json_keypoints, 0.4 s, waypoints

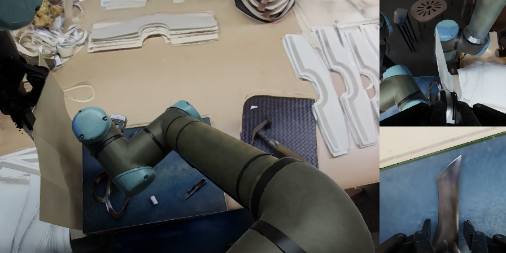R 355 135 39, 0 0 -100, -33 -95 0, 50. L 334 203 466, -44 3 -90, 8 100 0, 9. Camera 114 -23 899, 35 -6 -94, -18 -98 0
{"right": {"points": [355.0, 134.4, 159.0, 366.6, 167.6, 39.1, 343.7, 101.4, 39.0]}, "left": {"points": [386.3, 199.2, 573.3, 334.9, 217.8, 465.5, 332.5, 188.8, 465.6]}}

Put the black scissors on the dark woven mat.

{"right": {"points": [353.6, 134.0, 159.3, 357.1, 143.7, 39.4, 350.5, 124.8, 39.3]}, "left": {"points": [386.5, 199.2, 573.3, 334.5, 213.3, 465.6, 332.9, 193.3, 465.6]}}
